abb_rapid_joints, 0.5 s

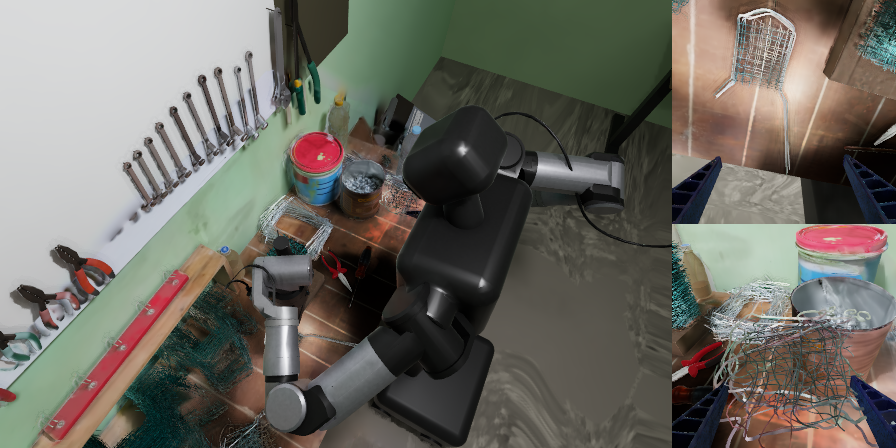R joints 74 -35 0 -136 8 -25 -62, 169 -266 205, 92 25 -30, 26 -96 0, 96. L joints -41 64 -28 -124 77 105 15, 286 234 198, -1 0 -100, 26 -97 0, 98. Camera 41 475 1211, 25 -46 -85, -88 -48 0
T_ROB_R: MoveAbsJ [74.1,-35.2,0.2,-135.9,8.1,-24.6,-62.3], vmax, fine, tool0;
T_ROB_R: g_MoveTo 95.7;
T_ROB_L: MoveAbsJ [-41.1,63.9,-27.7,-124.2,76.8,105.1,15.4], vmax, fine, tool0;
T_ROB_L: g_MoveTo 97.7;

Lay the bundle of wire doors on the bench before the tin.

T_ROB_R: MoveAbsJ [60.3,-32.7,10.0,-120.5,12.2,-18.0,-64.3], vmax, fine, tool0;
T_ROB_R: g_MoveTo 79.9;
T_ROB_L: g_MoveTo 98.0;
